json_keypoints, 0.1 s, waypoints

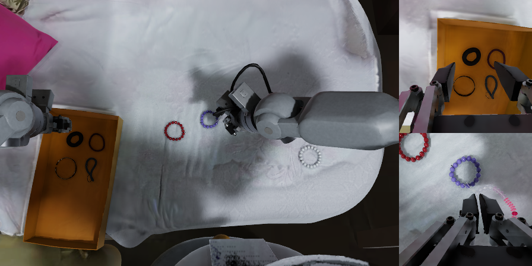R 470 -11 67, 29 30 -91, 73 -68 1, 8. L 421 426 153, 26 0 -97, 0 -100 0, 55. Camera 100 64 1099, 31 0 -95, 0 -100 0
{"right": {"points": [435.3, -46.4, 175.9, 459.8, -1.1, 66.7, 480.2, -20.0, 66.9]}, "left": {"points": [390.3, 426.6, 269.0, 421.0, 388.5, 153.1, 421.0, 463.8, 152.9]}}

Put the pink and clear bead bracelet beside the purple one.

{"right": {"points": [409.3, -96.9, 141.8, 435.5, -54.4, 32.2, 450.2, -68.0, 32.3]}, "left": {"points": [389.6, 425.7, 268.7, 420.6, 388.0, 152.6, 420.6, 464.0, 152.9]}}
